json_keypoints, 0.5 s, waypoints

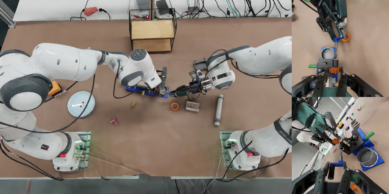R 288 -114 122, -17 93 -32, 63 -15 -76, 40. L 319 -5 141, -4 -23 -97, -98 19 0, 30. Camera -57 34 1055, 33 2 -94, -1 -100 -2
{"right": {"points": [308.2, -226.1, 160.3, 269.6, -109.7, 144.8, 307.1, -118.6, 99.3]}, "left": {"points": [323.7, 23.3, 257.8, 294.3, 0.2, 141.1, 343.0, -9.4, 141.3]}}

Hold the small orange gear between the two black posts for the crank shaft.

{"right": {"points": [308.1, -226.2, 160.5, 281.9, -112.7, 129.9, 294.8, -115.8, 114.3]}, "left": {"points": [323.4, 26.2, 245.9, 308.3, 0.3, 129.3, 327.9, -3.7, 129.3]}}
